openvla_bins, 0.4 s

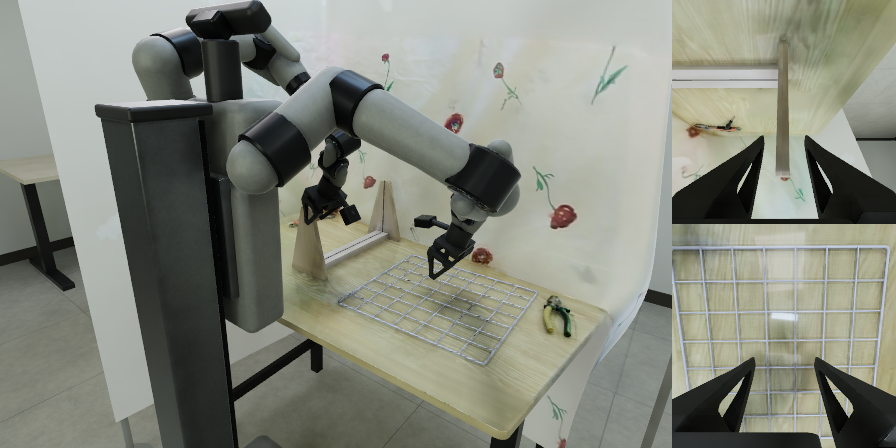R 258 112 1028, -26 81 53, 64 -27 72, 72. L -56 -16 1096, -37 70 61, -66 26 -71, 49. Camera 534, 0 -94 -34

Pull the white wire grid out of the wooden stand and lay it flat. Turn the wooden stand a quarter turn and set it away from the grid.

128 106 122 119 132 116 209 124 87 117 107 136 103 142
